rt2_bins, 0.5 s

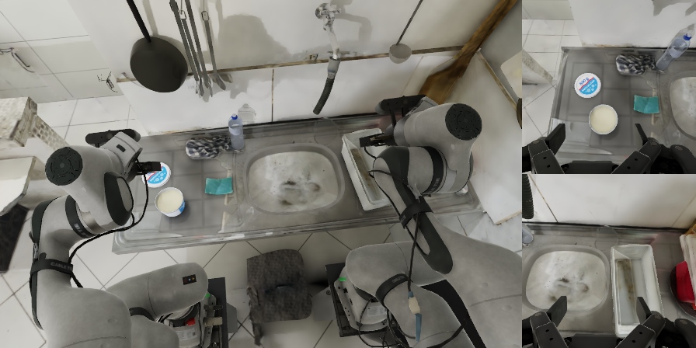R 353 -353 397, 49 1 -87, 3 -100 0, 89. L 347 366 383, 46 -1 -89, 1 -100 1, 89. Camera -104 36 1135, 47 -3 -88, -11 -99 -2

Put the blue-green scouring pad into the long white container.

0 137 106 106 128 140 130 113 137 105 96 128 141 167 0
